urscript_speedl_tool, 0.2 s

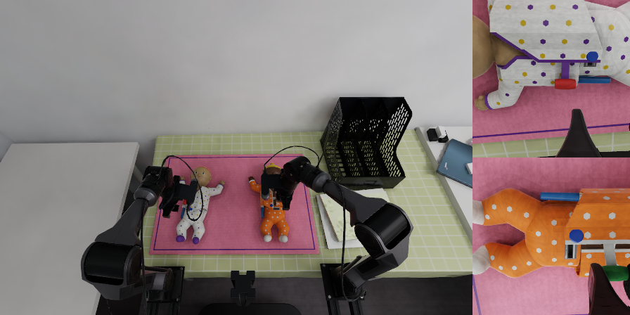R 137 822 350, -10 99 3, 4 -2 100, 21. L -231 814 323, 0 100 2, -13 2 -99, 40. Camera 934, -2 85 53, 100 2 0

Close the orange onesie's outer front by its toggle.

speedl(in_tool([-0.060, 0.001, 0.069, 0.01, -0.01, 0.01]), a=5) # right
rq_move(221) # right
speedl(in_tool([0.000, 0.000, 0.000, 0.00, 0.00, 0.00]), a=5) # left
rq_move(152) # left
